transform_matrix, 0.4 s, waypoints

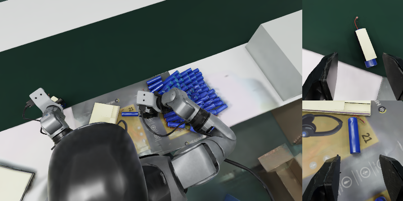R 249 -99 59, 27 62 -74, 91 -42 -2, 47. L 402 222 45, 66 22 -72, 33 -94 2, 56. Camera 8 -55 764, 35 -12 -93, -36 -93 -2
right matrix: 0.325 0.906 0.272 0.249 0.664 -0.423 0.617 -0.099 0.674 -0.020 -0.739 0.059; gripper: 0.047
left matrix: 0.675 0.332 0.659 0.402 0.253 -0.943 0.217 0.222 0.693 0.020 -0.721 0.045; gripper: 0.056

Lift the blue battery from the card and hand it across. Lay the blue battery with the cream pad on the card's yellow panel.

right matrix: 0.282 0.929 0.241 0.252 0.686 -0.371 0.626 -0.087 0.671 -0.011 -0.742 0.052
left matrix: 0.658 0.350 0.667 0.418 0.254 -0.937 0.242 0.214 0.709 0.010 -0.705 0.050; gripper: 0.055
